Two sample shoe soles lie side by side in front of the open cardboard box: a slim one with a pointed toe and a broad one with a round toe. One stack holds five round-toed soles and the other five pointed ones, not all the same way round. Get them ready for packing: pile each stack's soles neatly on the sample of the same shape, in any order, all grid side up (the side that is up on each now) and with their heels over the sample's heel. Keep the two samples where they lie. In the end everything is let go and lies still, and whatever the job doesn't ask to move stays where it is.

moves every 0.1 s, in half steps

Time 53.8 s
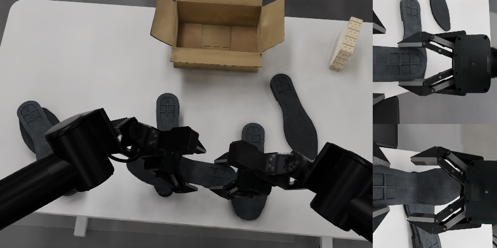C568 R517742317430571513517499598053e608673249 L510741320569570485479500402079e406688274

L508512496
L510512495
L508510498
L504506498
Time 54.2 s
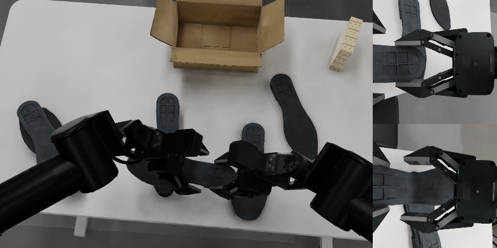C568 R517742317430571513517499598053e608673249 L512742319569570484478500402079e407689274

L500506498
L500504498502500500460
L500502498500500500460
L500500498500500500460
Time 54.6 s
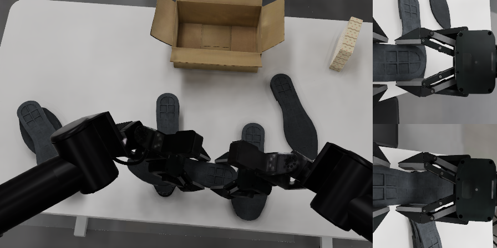C568 R517742318431571513518499598053e608673249 L512743319569570485478500402057e407689274

L498500500500500500470
L498500500500500500470
L498498500500500500470
hold
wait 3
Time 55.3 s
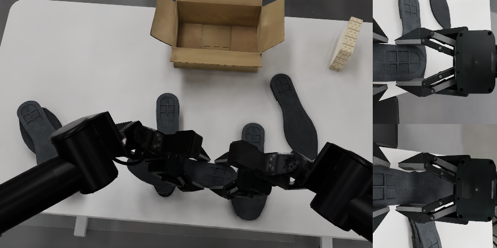C568 R517742317430571513518499598053e608673249 L512743319570570485478500402057e407689274

R498500500500500500527
R498500500500500500527
R500500500500500500523
R504502502500502500507
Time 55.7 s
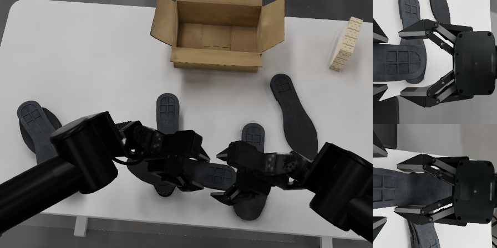C568 R516742317430570512517500599078e608673249 L511743319569570485478500402057e407689274

R504502502
R504500502
hold
hold
R514486499 L482500503500498500490
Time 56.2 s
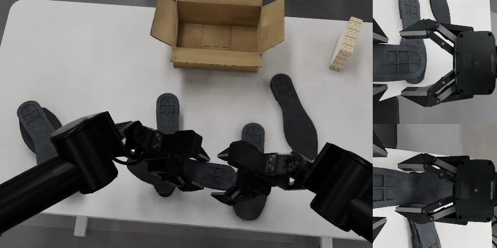C568 R517742317430570513518500598079e609673248 L511742319569570485479500402057e406689273

R528474496 L462500508
R544466501502504498500 L457502521500482498490
R552466505502510500500 L464504528500468496490
R557482517500520500500 L473504526500462496490
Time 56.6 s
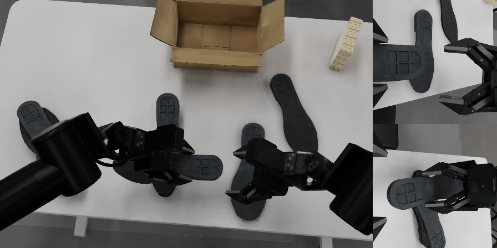C568 R526736318431570517523499597079e613669244 L503743324572569496494501400057e401689269

R560498525500528500500 L483504525500462496490
R556514527500532500500 L491502523500464496490
R554522531500534500500 L489502525500464496490
R552526531498534500500 L491502525500464496490
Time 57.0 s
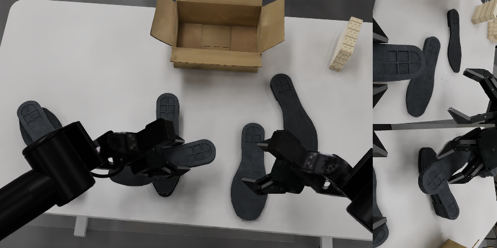C568 R537738324436570533545499589079e616668239 L500743331572568517522501402057e400692264

R554526531498536500500 L493502524500464496490
R554526533498536500500 L493502524500464494490
R554526531498534500500 L493502524502464494490e520538463
R554526533500534500500 L491504525502462496490e526540460
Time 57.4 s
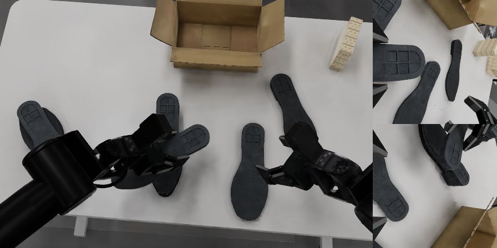C568 R547743331447570547566500575079e616670237 L498744337566565536547501412057e403697258

R554526533500536500500 L493502522502462494490
R552526531498536500500 L491502525502462496490
R550526531498534500500 L491502525502462496490
R550526533500534500500e488528495 L493500524502464494490
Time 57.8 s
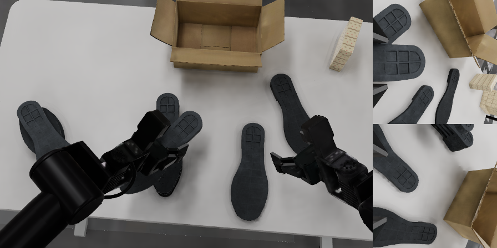C568 R558748338461570559583499556079e615673236 L496744342555563555569502428057e410705252

R550526533500534500500e486530495 L491502525502464496490
R548526529498534502500 L491504525502462496490
R550526531498536502500 L491504525502462496490
R546522529500532500500 L489506525502464496490
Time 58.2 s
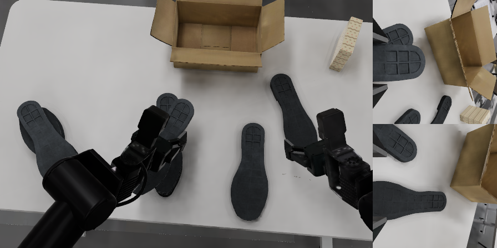C568 R569752345476571567594500533079e612678236 L493744348540560569586502449057e420710246

R538520526500526500500 L491506525502464498490
R521512515500514502500 L491506525504462498490
R504504504 L493504524504462496490
L491516525502462498490
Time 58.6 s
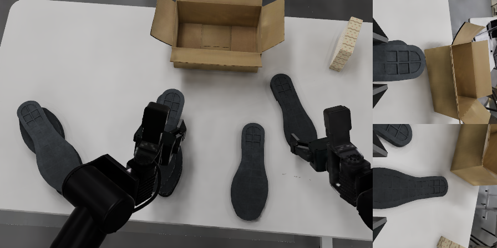C568 R573754348482570569597500525079e611680237 L491745354519558579597502475057e431714243

L491522525502464498490e538504504
L499518512502480498490e507498512
L502518506502494500490
L502520504
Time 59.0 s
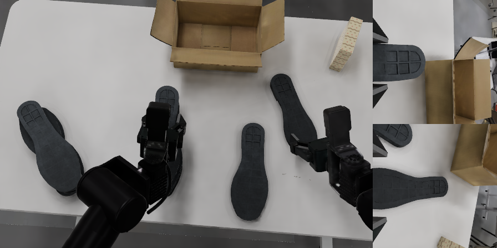C568 R572754348482570569597500525079e611680237 L489749356509557582599501488057e435714243

L502522502500498500490
L502516500e483494517
L504512500e477492519
L500510502
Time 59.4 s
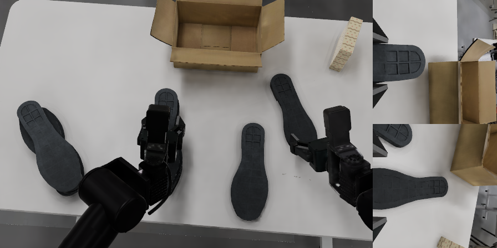C568 R572754348482570569597500525079e611680237 L489752357509557582599501489057e432714245

L504512500
L504512500
L502508500e485494515
L504504500e481492519
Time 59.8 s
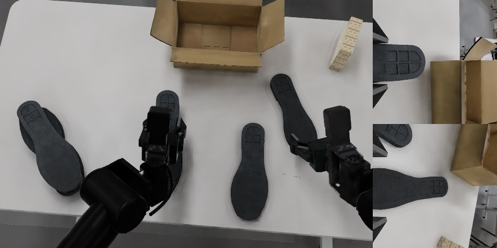C568 R572754348482570569597500525079e611680237 L489754356509557582599501489057e431713246

hold
hold
L502500500500498500523
L502500500500498500523
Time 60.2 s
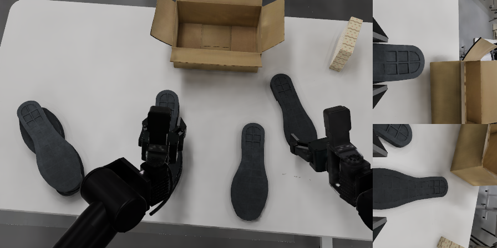C568 R572754348482570569597500525079e611680237 L489754357508557582599501489066e430713247

L502500500500500500520e494496506
L500502500500500500506e492496506
hold
hold
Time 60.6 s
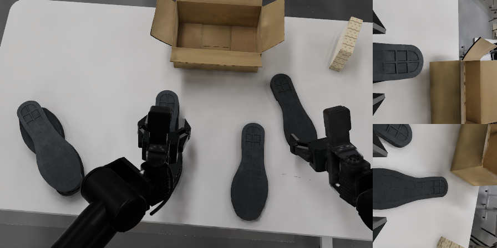C568 R572754348482570569597501525079e611680237 L490754357508557582599501489078e429712248

hold
hold
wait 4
R497504518 L494470498
R492508535500498500500 L488440497498496500500
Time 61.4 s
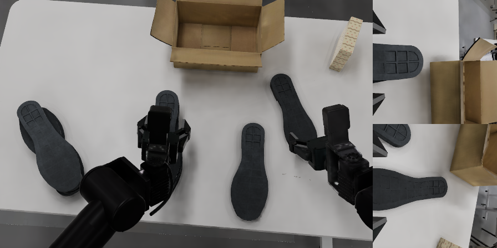C568 R572755350481570569597501525079e610680239 L489751356508558581599501490078e428712248

R496504528 L490448501
R496506536500496498500 L472468498500492500500
R493510551 L447478489496486500500
R486510563500496498500 L431482488496480500500e471498484
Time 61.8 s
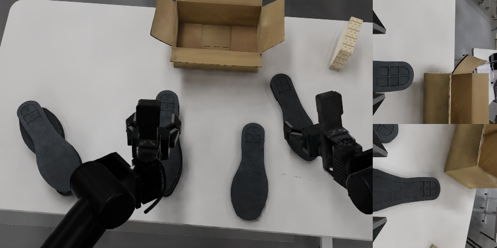C568 R569757358480570568596501528079e604682246 L482744355501559581600501498078e426712247

R490510563500494498500 L429490486496480498500e471498482
R490512563 L429496486496480498500
R492510565500496498500 L427496484496480500500
R489520559 L429498484494480500500
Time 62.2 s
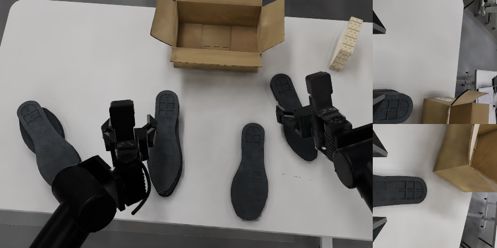C568 R566759369477571567595501531079e595683256 L469743352491561579599501510078e422712243

R495528554500496498500 L429498484494480498500
R498536530 L427496486496480498500
R505536514 L427498484496480498500
R508530504 L427498484496478498500
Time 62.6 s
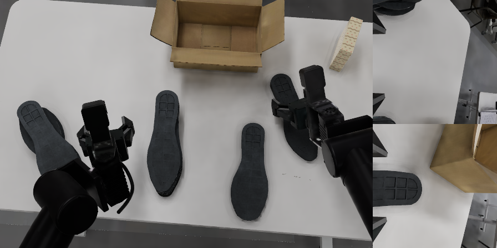C568 R565765376476571567594500533079e583683264 L455743349481564575597500524078e420712239

R504524500 L427496484496478498500
R504512502 L429496484496480498500e483496483
R504506500 L429496484496480498500
R504500500500500500460 L427496484496480498500
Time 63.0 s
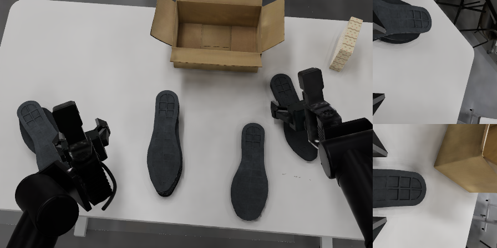C568 R565769376476571567594500533074e579684265 L439742346471567568592500540078e417712235

R504498500500500500460 L427496484496480498500
R504498500500500500460 L425496486496478498500
R502498500500500500470 L427496486496478498500
R502500500500500500470 L455496491498488498500
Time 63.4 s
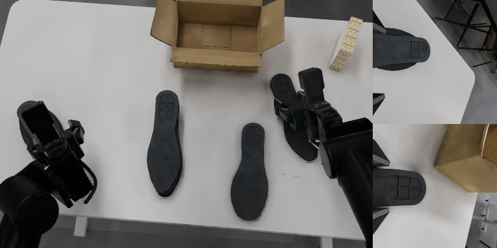C568 R565768376476571567594500533057e580684265 L426741343462569562586500552079e415711233

R502500500500500500470 L463498490498490498500
R502498500 L459498490498488498500e508504492
L468498494498490498500e510504493
R500486502 L488500495
